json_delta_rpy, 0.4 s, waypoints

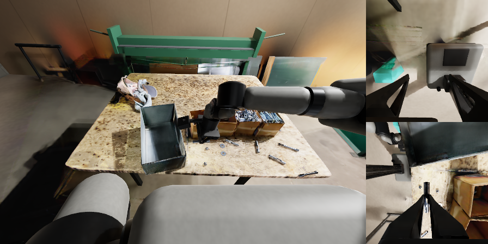R 372 -18 142, -2 16 -99, 100 2 -1, 12. L 167 234 -341, 14 0 -99, 0 -100 0, 89. Base. Camera 63 60 564, 70 -1 -71, -1 -100 0

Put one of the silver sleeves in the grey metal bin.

{"right": {"position": {"x": 4.7, "y": 128.5, "z": 1.7}, "rotation": {"roll": 0.6, "pitch": -0.6, "yaw": 21.3}, "grip": 0.00}, "left": {"position": {"x": 0.1, "y": 0.0, "z": -0.1}, "rotation": {"roll": 0.0, "pitch": -0.1, "yaw": 0.0}}}
